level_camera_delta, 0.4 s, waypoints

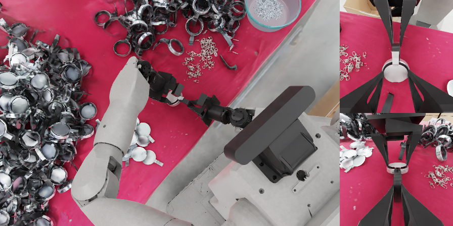R 70 1357 375, -79 47 39, 44 -1 90, 17. L -2 1352 410, 53 83 -20, -43 5 -90, 55. Camera 1398, -1 97 25, 100 1 0

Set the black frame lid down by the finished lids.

R500501499499500499483 L503505498500500500489
